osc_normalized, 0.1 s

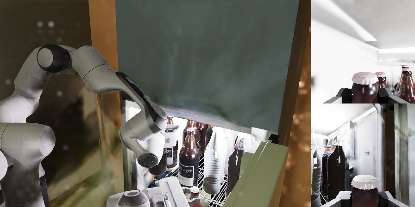R 514 -423 133, 96 -28 4, -28 -96 0, 30. L 549 -88 266, 56 83 8, 83 -56 -1, 29. Camera 84 -994 684, 43 85 -31, 89 -45 0

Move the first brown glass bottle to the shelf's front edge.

[0.000, 0.000, 0.000, 0.000, 0.000, 0.000, 1.00, -0.002, -0.006, 0.000, 0.000, 0.001, -0.006, 1.00]
